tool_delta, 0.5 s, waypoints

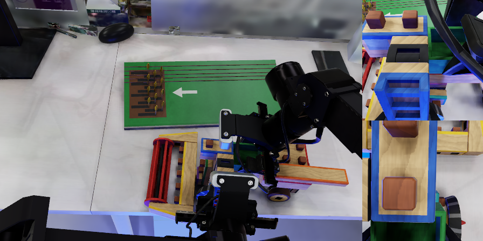R 158 569 310, -38 92 2, 7 0 100, 52. L 109 571 236, 5 46 89, 100 1 -6, 31. Camera 700, 4 82 57, 100 -5 0

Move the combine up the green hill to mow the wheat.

R501500500500500500460 L502499499500497499513
